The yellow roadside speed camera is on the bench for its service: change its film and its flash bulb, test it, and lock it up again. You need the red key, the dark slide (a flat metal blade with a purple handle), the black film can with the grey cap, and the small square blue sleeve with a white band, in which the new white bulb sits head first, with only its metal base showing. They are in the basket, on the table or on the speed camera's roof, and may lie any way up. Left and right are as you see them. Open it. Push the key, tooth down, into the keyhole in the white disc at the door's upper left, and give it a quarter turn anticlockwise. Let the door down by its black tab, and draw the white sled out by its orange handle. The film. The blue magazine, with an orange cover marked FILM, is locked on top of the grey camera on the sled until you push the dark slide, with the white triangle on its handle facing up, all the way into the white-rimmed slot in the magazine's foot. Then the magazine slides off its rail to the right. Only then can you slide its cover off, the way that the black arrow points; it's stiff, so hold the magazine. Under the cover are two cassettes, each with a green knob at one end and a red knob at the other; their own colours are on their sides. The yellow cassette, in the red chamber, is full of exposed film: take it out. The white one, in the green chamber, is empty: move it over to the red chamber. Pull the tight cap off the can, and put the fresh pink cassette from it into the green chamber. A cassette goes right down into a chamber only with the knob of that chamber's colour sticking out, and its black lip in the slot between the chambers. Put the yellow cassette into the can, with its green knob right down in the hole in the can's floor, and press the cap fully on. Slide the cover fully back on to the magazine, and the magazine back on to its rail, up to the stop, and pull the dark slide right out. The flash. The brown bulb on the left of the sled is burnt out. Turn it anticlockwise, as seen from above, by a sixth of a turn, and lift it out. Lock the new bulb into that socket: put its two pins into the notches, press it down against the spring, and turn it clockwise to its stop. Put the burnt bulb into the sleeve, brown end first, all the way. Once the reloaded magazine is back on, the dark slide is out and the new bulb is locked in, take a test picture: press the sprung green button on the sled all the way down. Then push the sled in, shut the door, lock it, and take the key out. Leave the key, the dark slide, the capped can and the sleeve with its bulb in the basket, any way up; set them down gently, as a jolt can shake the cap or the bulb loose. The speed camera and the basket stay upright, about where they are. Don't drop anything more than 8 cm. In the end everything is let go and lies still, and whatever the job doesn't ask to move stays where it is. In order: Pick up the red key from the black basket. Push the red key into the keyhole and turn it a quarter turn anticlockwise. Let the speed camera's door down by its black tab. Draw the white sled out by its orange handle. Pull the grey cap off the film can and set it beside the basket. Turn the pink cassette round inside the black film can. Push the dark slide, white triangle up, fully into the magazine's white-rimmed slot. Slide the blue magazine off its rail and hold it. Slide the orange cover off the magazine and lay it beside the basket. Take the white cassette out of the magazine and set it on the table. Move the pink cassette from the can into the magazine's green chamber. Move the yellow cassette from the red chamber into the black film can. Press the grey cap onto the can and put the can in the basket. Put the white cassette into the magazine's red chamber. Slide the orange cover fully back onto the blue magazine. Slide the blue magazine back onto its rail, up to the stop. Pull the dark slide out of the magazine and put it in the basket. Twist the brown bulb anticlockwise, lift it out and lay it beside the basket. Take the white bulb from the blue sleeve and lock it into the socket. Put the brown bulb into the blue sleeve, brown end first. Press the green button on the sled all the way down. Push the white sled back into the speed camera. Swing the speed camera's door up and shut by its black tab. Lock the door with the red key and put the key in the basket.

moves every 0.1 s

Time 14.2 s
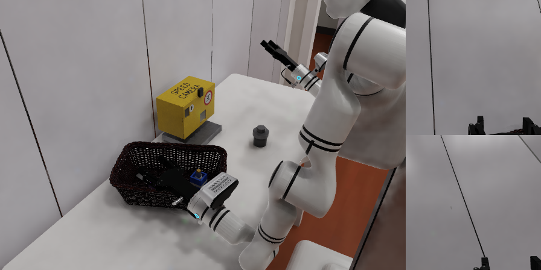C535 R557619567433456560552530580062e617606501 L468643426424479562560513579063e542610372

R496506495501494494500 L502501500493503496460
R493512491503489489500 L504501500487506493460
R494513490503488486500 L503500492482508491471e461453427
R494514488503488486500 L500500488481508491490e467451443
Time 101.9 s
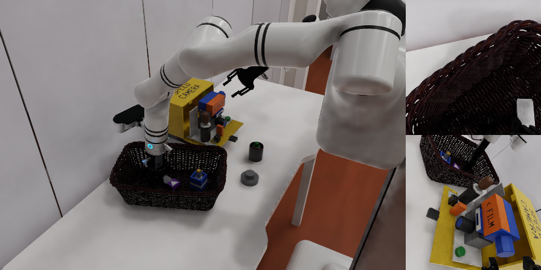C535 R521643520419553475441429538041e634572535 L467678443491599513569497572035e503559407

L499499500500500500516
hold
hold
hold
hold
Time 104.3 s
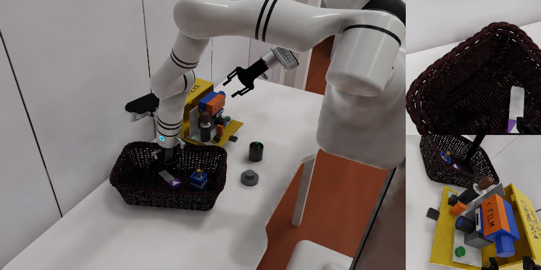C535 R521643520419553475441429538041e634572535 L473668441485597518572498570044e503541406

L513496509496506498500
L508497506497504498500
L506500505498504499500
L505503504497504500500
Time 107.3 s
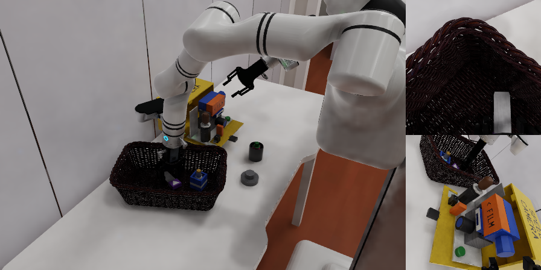C535 R521643520419553475441429538041e634572535 L477678449490599511581502559044e506554413

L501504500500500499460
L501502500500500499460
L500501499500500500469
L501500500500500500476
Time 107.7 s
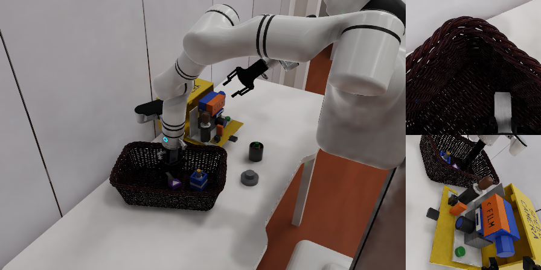C535 R521643520419553475441429538041e634572535 L477679449490599511581501559026e506555413

L501500500500500500476
L500500500500500500476
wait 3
R503498496494502496500 L500486500
R506496493487504493500 L501472500501500499490
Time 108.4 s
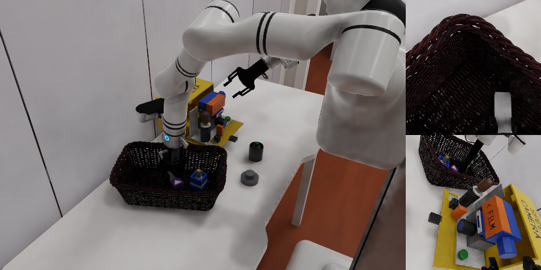C535 R522643519421555473439434544041e633570536 L478676448492599511581501558026e505552411

R506494493485504492500 L502463500508497497490
R507495492484504491500 L506463498514494493490
R506495493485504491500 L507465494515492491490
R506495493485504492500 L505467494514491491490
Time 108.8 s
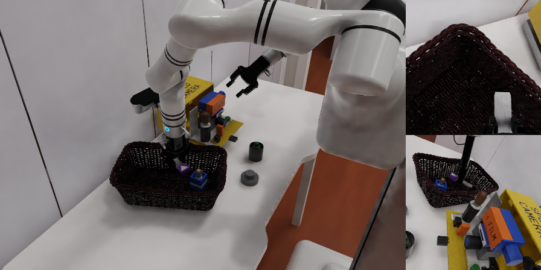C535 R524641515425557466436452560041e631565539 L483663449500597526578484561026e500541399

R507494493485504492500 L508470495514492491490
R507495492484504491500 L509472496514492491490
R507495492484504492500 L510475496514492490490
R507494492485504492500 L512476498514493489490
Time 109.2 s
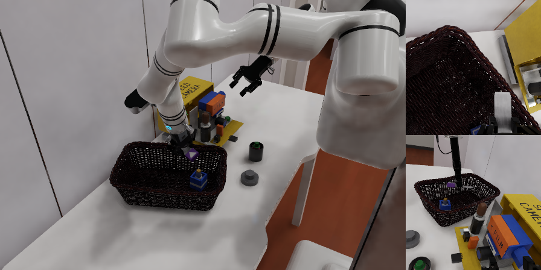C535 R527639511430556456436479574041e629562540 L490650449511587548567457561026e497539377

R508495491484503492500 L514479500513493488490
R507494492484503492500 L515480503513493488490
R507495491483504492500 L517483507513494488490
R507494489484503492500 L519486509513495487490
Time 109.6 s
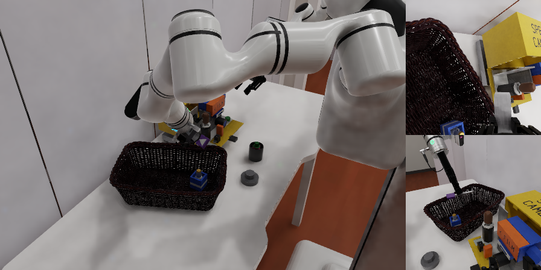C535 R530637509434553447439502579041e627562540 L495642452519575563556438556026e498544364

R508495489484503492500 L521489515513496487490
R507494490483503493500 L522491519514496487490
R508494490483504493500 L523491522514497487490
R508494489483504492500 L523492522514497486490
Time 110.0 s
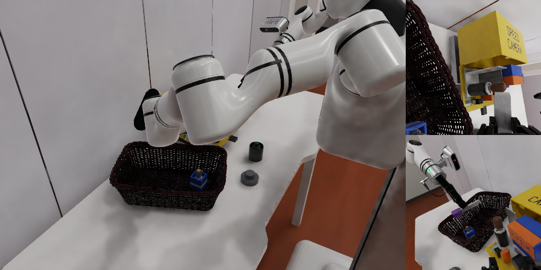C535 R534634504436545438445531578041e625564540 L505636461529554579539418541026e501558358

R508495489483503492500 L523490524514497487490
R508495490483503493500 L524490525514497487490
R507494489483504493500 L523489526514497487490
R507495490483504492500 L523489526514497486490
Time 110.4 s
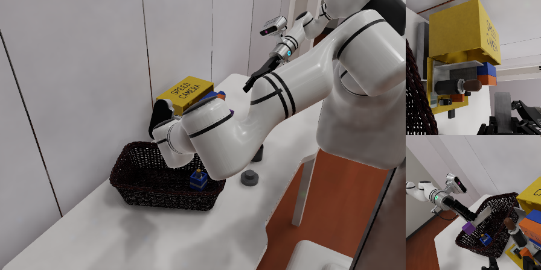C535 R537632500437536431454555570041e624567539 L513632471533531589522406525026e505574359

R507496490483504492500 L523488527514497486490
R506495490483504493500 L523488528515497486490
R505496490483504493500 L522488529515497487490
R504497491485504493500 L521489526513498488490
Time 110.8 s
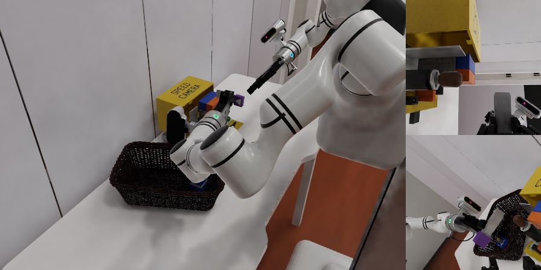C535 R539629496437526427465575557041e624571537 L521627482532507594505400506026e512588364

R503498494490503495500 L516491518509499491490
R504498494489503494500 L507495508504499496490
R504497493485504493500 L501498503
R504497491483504492500 L498499501
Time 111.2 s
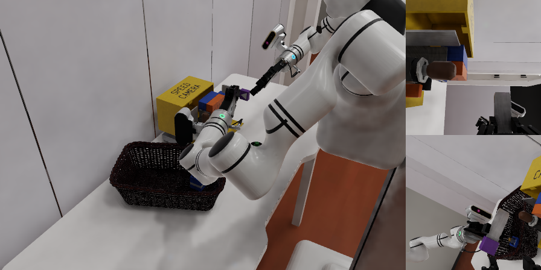C535 R540628493435518426475587543041e624574536 L524626485532500595499400500026e515593367

R503497491483504492500
R502497491483504492500
R502497492483505491500
R502498492484505491500
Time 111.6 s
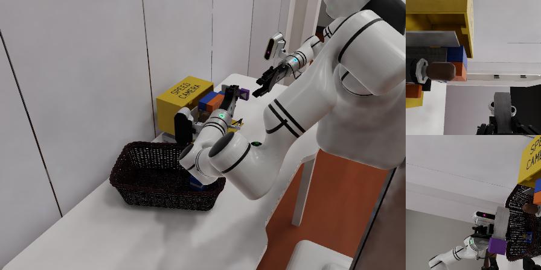C535 R540627490432509427487596524041e625578534 L524625485532500595499400500026e515593367

R501498492484504492500
R500499495490502495500
R499500495494502497500
R498500495495502497500e505506496
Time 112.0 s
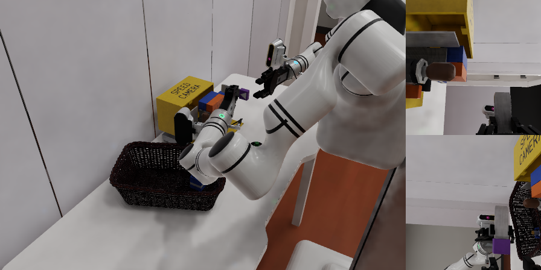C535 R540626488430503429496600508041e626581532 L524625485531500595499400500026e515593367

R498500493494501497500
R497500494494502497500
R498500496495501497500
R500500498
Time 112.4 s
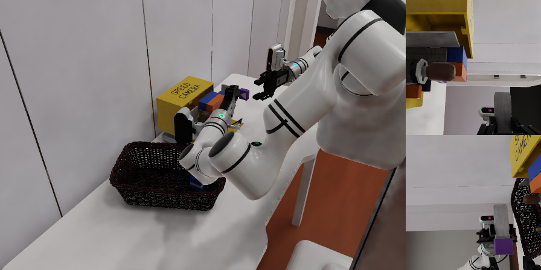C535 R539625486428501430500600501041e627583531 L524625485531500595499400500026e515593367

hold
hold
hold
R497501498
R495500498
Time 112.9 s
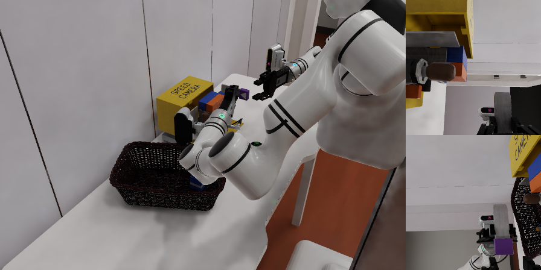C535 R538625485429500430500600501041e626583531 L524625485531500595499400500026e515593367

R494500498
R494501498500499500500
R493500497
R494500497501498500500
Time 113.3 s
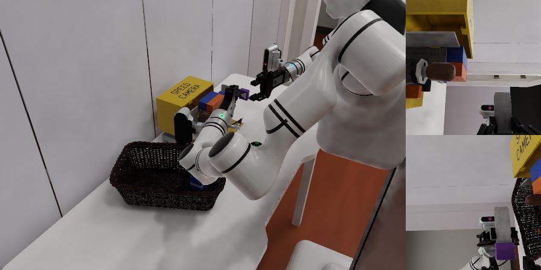C535 R536625485429500429500600501041e624583530 L524625485531500595499400500026e515593367

R495501498
R494501498
R495501497
R495501497
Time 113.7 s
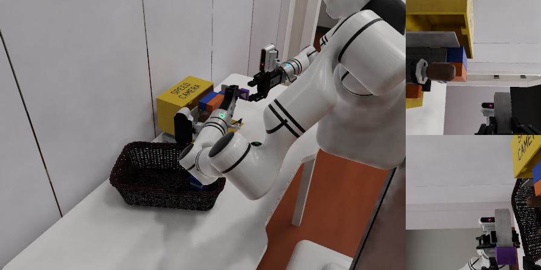C535 R534626484430501429500600502041e622584531 L524625485531500595499400500026e515593367

R494500496
R494500496
R495500496
R494500497
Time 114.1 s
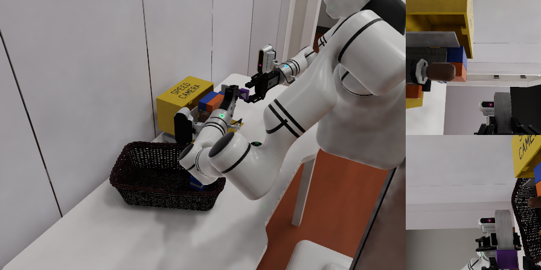C535 R532626482430501428500600502041e621584530 L524625485531500595499400500026e515593367

R494499497
R495499497
R495499497
R497499498499500500460
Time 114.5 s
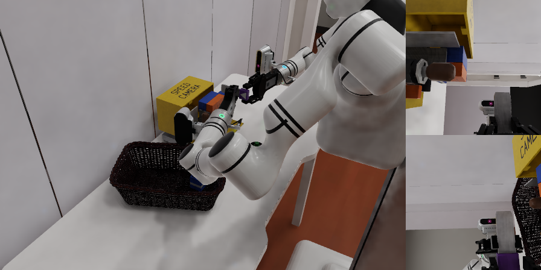C535 R530626481430501428500600502041e620584530 L524625485531500595499400500026e515593367

R498499499499500500460
R499500500500500500471
R500500500500500500471
R500500500500500500471
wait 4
L501500500500500500518
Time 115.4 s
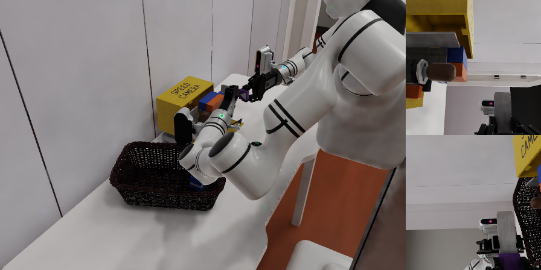C535 R530626481430501428500600501030e620584530 L524625485531500595499400500027e515593367

L501500500500500500518
L500500500500500500515
hold
hold
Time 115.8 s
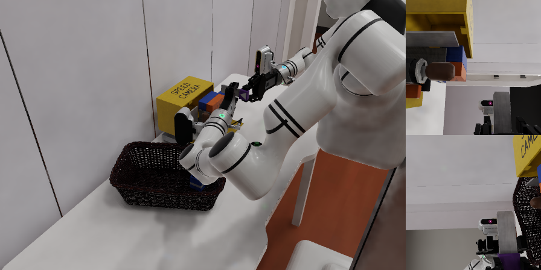C535 R530626481430501428500600501030e620584530 L524625485531500595499400500042e515593367

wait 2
L498501491
L496501483
L497501486
L500500488
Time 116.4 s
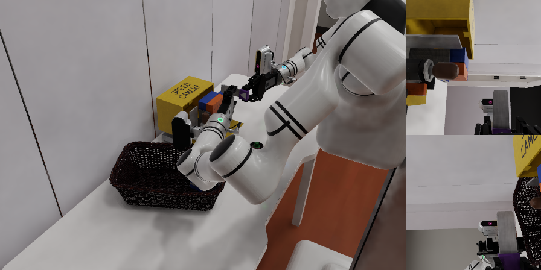C535 R530626481430501428500600501030e620584530 L523625481531500595499400500042e515592364

L501499488
L500501488
L500501490
L501501491
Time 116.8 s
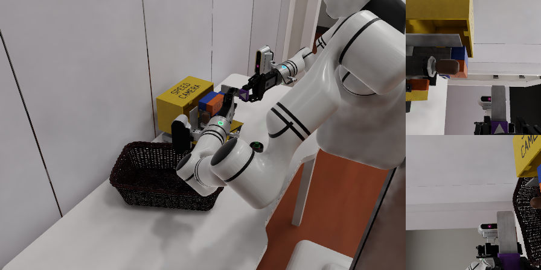C535 R530626481430501428500600501030e620584530 L523625477531500595499400500042e516592361

L501501492
L501500492
L501500492
L501501494
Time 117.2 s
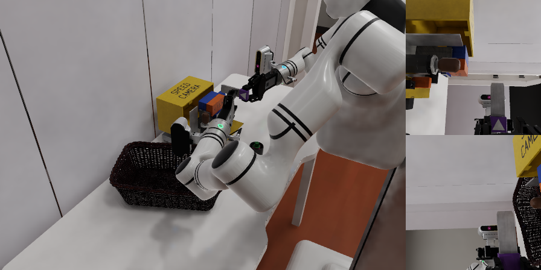C535 R530626481430501428500600501030e620584530 L522625474531500595499400500042e516591359

L502501497
L502500499
hold
hold
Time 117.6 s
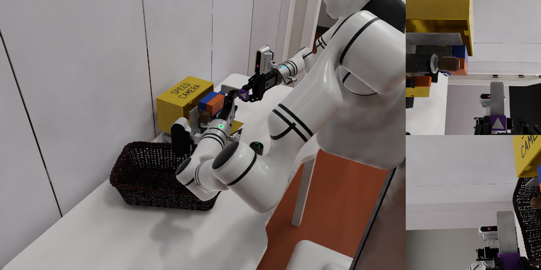C535 R530626481430501428500600501030e620584530 L523625473531499595499400500042e516591358

hold
R502506500507501496490 L501502498501503508515
R505512500514503493490 L501503496502506516515
R508516503518504492490 L500502496502507519509
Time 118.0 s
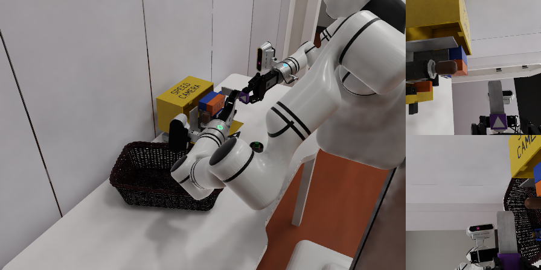C535 R531628480429513431506599513030e625578534 L523626472536503593514401498056e515590359

R509518504518504491490 L501501496502507518500
R509517504517503490490 L501502496502506518500
R508516504517502490490 L500502496502506519500
R507516503517502491490 L500502496502507519500
